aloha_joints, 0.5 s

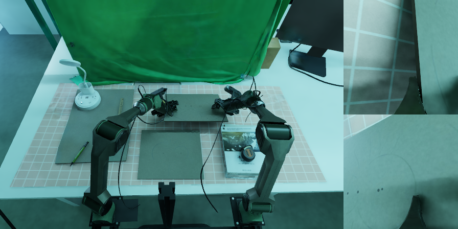R joints -2 117 -82 39 43 -14, 475 -226 60, 36 40 -84, -15 -86 -48, 56. L joints -29 121 -92 -16 35 -28, 459 32 61, 36 -38 -85, 15 -88 45, 57. Camera -135 33 908, 56 -1 -83, 1 -100 1
[-0.512, 2.112, -1.600, -0.273, 0.604, -0.496, 0.57, -0.039, 2.047, -1.429, 0.676, 0.758, -0.248, 0.57]

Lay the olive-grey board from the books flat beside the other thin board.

[-0.312, 2.064, -1.488, -0.509, 0.610, -0.106, 0.56, 0.152, 2.118, -1.527, 0.601, 0.682, -0.037, 0.56]
